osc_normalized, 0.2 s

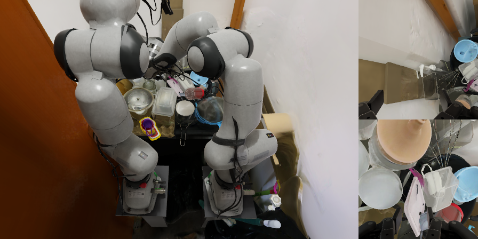R 572 98 217, 30 -37 -88, 21 -87 44, 44. L 688 65 574, 53 -29 -80, -84 -8 -53, 89. Camera -309 -5 959, 60 3 -80, 2 -100 -2

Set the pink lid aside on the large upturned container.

[0.010, -0.008, -0.025, 0.000, 0.000, 0.000, 0.03, 0.000, 0.000, 0.000, 0.000, 0.000, 0.000, -1.00]
